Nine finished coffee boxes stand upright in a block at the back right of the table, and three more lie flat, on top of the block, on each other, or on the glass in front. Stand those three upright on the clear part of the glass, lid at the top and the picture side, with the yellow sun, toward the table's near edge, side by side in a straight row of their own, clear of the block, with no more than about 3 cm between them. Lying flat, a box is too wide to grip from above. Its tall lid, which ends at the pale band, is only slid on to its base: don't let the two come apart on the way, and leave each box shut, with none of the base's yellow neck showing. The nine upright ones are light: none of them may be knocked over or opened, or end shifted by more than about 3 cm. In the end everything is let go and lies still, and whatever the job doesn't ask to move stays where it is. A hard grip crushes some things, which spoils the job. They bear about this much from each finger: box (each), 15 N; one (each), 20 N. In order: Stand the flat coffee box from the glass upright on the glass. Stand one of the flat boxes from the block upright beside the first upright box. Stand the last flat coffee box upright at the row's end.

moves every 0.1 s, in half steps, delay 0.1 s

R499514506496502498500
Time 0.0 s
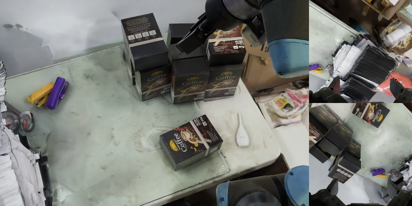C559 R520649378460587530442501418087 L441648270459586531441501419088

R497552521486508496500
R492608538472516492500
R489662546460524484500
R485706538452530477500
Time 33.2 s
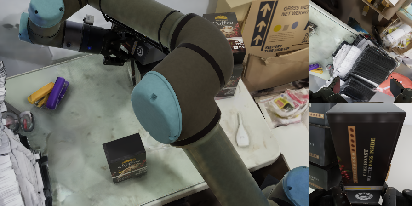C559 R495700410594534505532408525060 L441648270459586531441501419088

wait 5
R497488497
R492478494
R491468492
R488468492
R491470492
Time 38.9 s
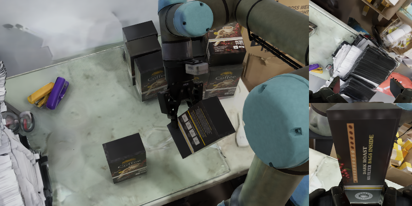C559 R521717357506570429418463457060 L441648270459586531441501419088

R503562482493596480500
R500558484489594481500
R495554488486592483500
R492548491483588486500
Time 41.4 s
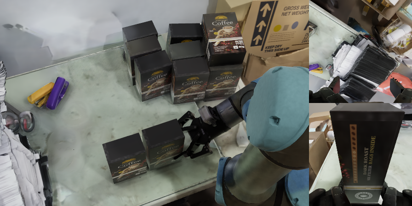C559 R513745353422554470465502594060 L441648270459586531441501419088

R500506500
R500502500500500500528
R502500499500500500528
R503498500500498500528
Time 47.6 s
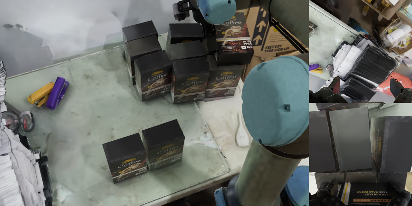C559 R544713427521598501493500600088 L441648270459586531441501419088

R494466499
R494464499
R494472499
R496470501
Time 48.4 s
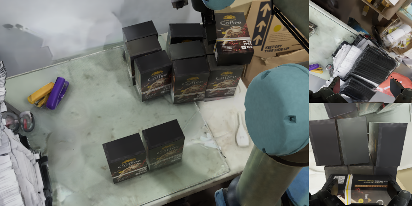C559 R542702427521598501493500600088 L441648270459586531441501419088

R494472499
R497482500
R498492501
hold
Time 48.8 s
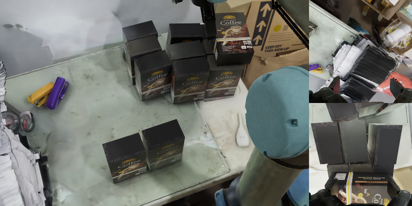C559 R542697427521598502493500600088 L441648270459586531441501419088

hold
R514494504497508503500
R547484516488528510500
R589468525480556519500
R620454528472576526500
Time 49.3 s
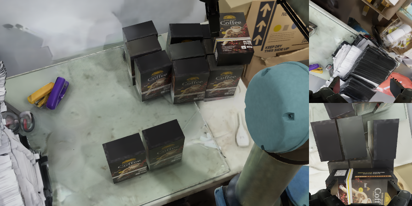C559 R547695429517598495504504600088 L441648270459586531441501419088

R630444522472582529500
R615444516475574526500
R579458507483552520500
R535480505492524509500
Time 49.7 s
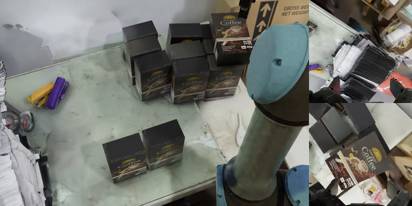C559 R568686432494597476546524585088 L441648270459586531441501419088

R508496501497506503500
hold
hold
hold
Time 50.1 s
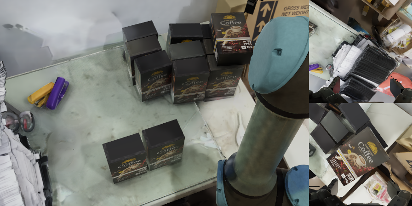C559 R571684433489596474551527581088 L441648270459586531441501419088

R501522492489504506500
R498568470462520524500
R494612445430542548500
R489622436407562564500
R488596451403570568500
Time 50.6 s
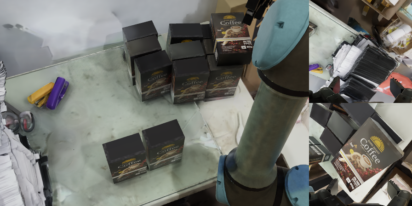C559 R570697426466581453555558560088 L441648270459586531441501419088

R491560476415568560500
R496532495441550541500
R500512500471524519500
R500504500493506504500
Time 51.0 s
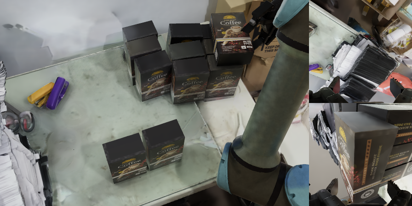C559 R568707422426537444541591505088 L441648270459586531441501419088

hold
hold
hold
hold
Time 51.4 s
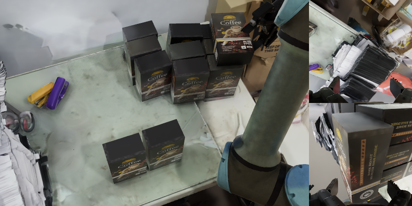C559 R568708422425535445541591503088 L441648270459586531441501419088

R491502492
R481506487
R475510482
R475512482
R475512482
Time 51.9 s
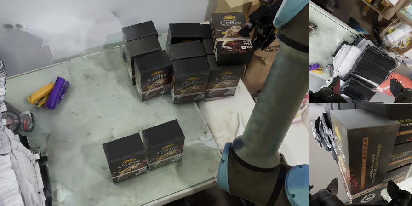C559 R565709419425535445541591503088 L441648270459586531441501419088

R475510482
R475510482
R483494488
R489478496
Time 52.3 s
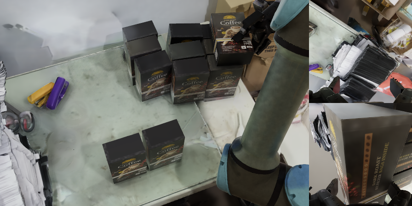C559 R561711416425535445541591503088 L441648270459586531441501419088

R494466499
R493466501
R493468501
R493468501
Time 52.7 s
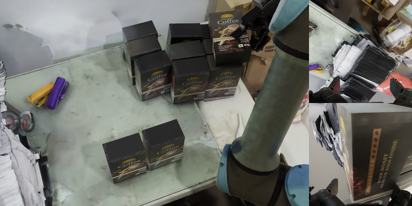C559 R560706416425535445541591503088 L441648270459586531441501419088

R497476500
R497488500500500500472
R500496500500500500472
R500500500500500500472
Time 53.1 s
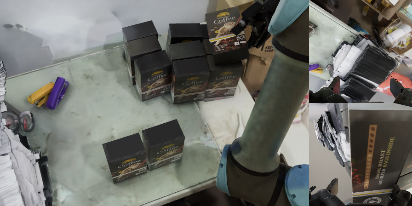C559 R559702416425535445541591503080 L441648270459586531441501419088

R500500500500500500487
hold
hold
hold
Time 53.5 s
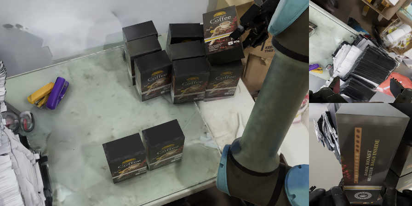C559 R559702416425535445541591503060 L441648270459586531441501419088

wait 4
R504488502
R508478501
R513468500
R513468500
R514468501
R513468503
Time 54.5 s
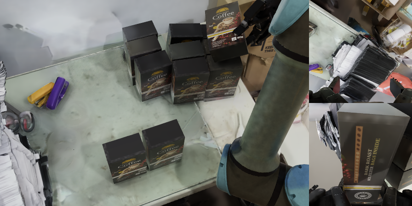C559 R561697416425535445541591502060 L441648270459586531441501419088

R511474501
R506484501
R502494499
hold
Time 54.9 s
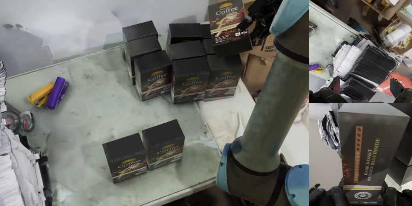C559 R562693416425535445541591502060 L441648270459586531441501419088

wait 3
R498496488504496502500
R493486457512488505500
R484476409524478514500
R478470367535468517500
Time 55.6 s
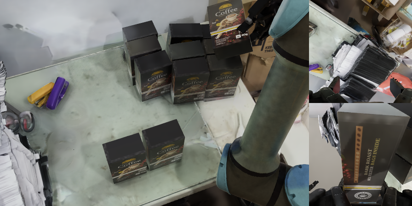C559 R561691411426536443538592509060 L441648270459586531441501419088

R474474340542462522500
R473484327543458524500
R473496327542458525500
R477506345536460525500
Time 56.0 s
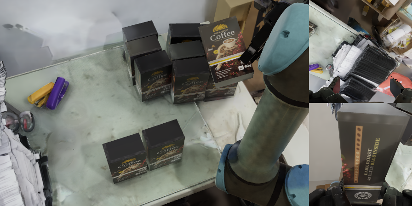C559 R557687383435542436520590539060 L441648270459586531441501419088

R482510375529468520500
R490510420517478512500
R496506464508490504500
R499502493
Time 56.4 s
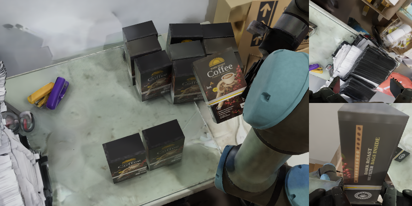C559 R554689362443546432501583555060 L441648270459586531441501419088

hold
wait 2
R500508503503500503500
R497526505509500508500
R494552508518500516500
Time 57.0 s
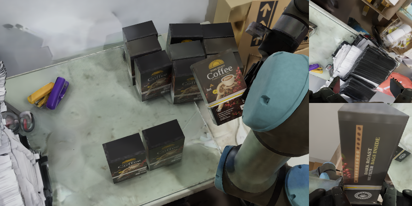C559 R554689362443547433500582557060 L441648270459586531441501419088

R491578510530500524500
R487596513540498529500
R482610513547498531500
R478616511551496533500
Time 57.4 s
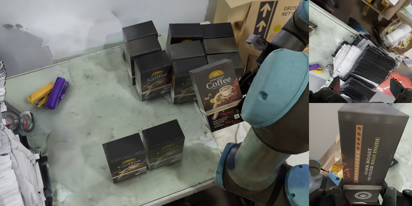C559 R552704364436550442488568572060 L441648270459586531441501419088

R477618506557494534500
R475614505560492531500
R473606502559492527500
R472592500558494522500
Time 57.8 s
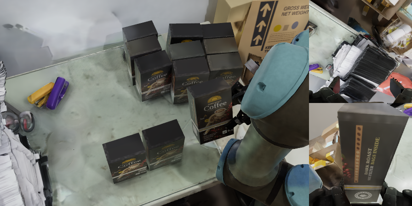C559 R548725365427554458474535590060 L441648270459586531441501419088

R473578496552494519500
R476562496544494515500
R481546495535494510500
R487528497521496506500
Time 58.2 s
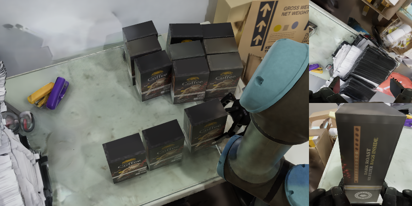C559 R543739365422556472468502595060 L441648270459586531441501419088

R495512497510500502500
hold
hold
hold
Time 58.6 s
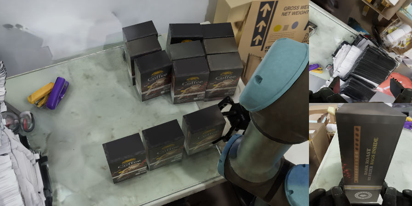C559 R542741364421557476467495594060 L441648270459586531441501419088

hold
R492508496497500503500
R483516496495500504500
R482520494494500502500
R490516498
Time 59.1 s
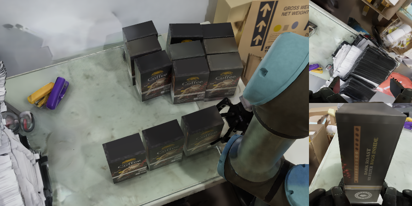C559 R540743364421555475467496594060 L441648270459586531441501419088

R496514498
R500510500
R499506498
R500502500500500500528
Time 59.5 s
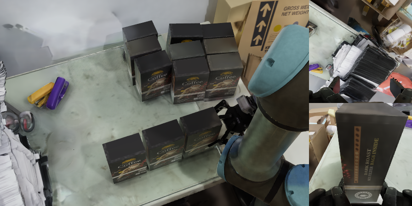C559 R539745363421555474467497595060 L441648270459586531441501419088

R500500500500500500528
R503498500500500500528
R504496502500500500516
R512488505
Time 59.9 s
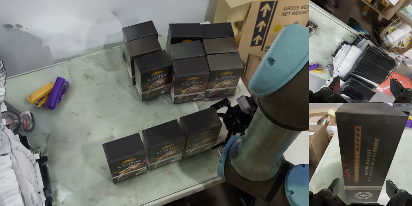C559 R539745363420555474467497595086 L441648270459586531441501419088

R518480506
R522474508
R522476508
R522476508
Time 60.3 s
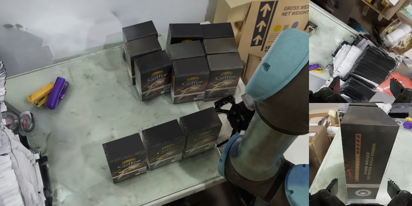C559 R542742364420555474467497595088 L441648270459586531441501419088

R522476508
R515482506
R508492504
hold
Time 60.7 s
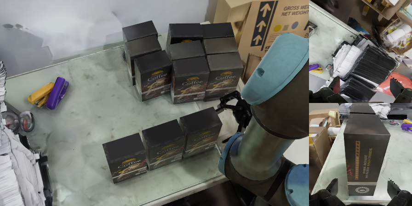C559 R545738365420555474467497595088 L441648270459586531441501419088

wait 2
R509488505
R526456515
R543414524
R553378523
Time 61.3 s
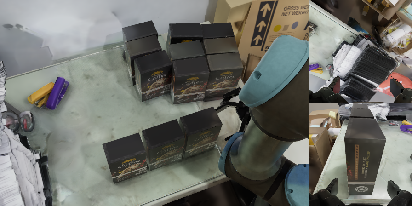C559 R548733367420555474467497595088 L441648270459586531441501419088

R551364515
R541374505
R523412499
R509458498
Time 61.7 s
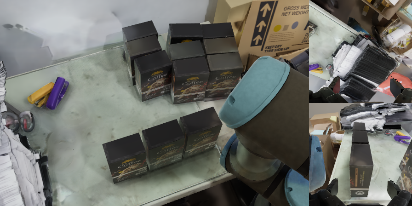C559 R556711369421555474467497595088 L441648270459586531441501419088

R502488499
hold
hold
hold
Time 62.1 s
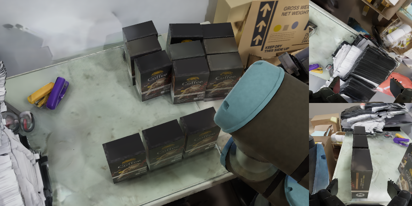C559 R557707369421555474467497595088 L441648270459586531441501419088

hold
hold
hold
hold
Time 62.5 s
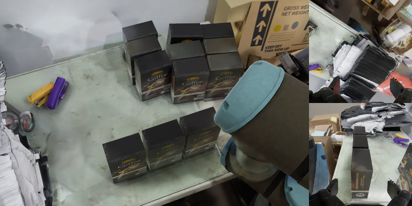C559 R557707369421555474467497595088 L441648270459586531441501419088

hold
hold
hold
hold
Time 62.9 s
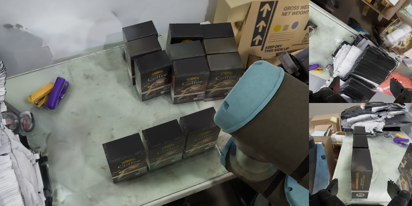C559 R557707369421555474467497595088 L441648270459586531441501419088

hold
hold
hold
hold
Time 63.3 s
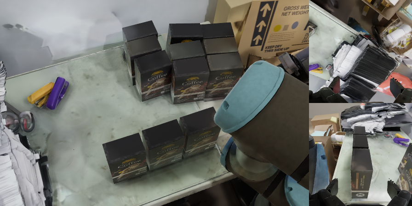C559 R557707369421555474467497595088 L441648270459586531441501419088

done
